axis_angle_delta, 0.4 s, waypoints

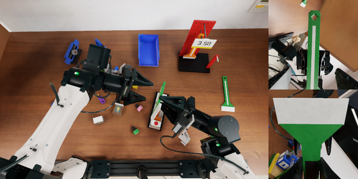R 213 -48 289, 42 90 13, 47 -34 82, 22. L 252 2 289, -10 -94 -33, 47 -34 81, 60. Camera 56 36 790, 37 1 -93, -1 -100 -1

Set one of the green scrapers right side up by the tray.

right position: -0.1 -0.1 0.3; rotation: -0.41 -0.62 -0.67 1.1; gripper: 0.9
left position: 0.0 0.0 0.2; rotation: -0.33 -0.89 0.32 0.7; gripper: 6.0
